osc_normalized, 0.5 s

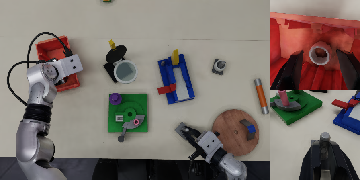R 199 -118 50, 61 68 -41, 74 -68 -2, 10. L 384 271 35, 33 -8 -94, -88 -37 -29, 46. Camera 146 33 851, 21 0 -98, 2 -100 0

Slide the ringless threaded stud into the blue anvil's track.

[0.512, 0.006, 0.183, 0.067, 0.003, -0.685, 1.00, -0.086, 0.008, 0.434, 0.001, 0.002, 0.001, -0.16]
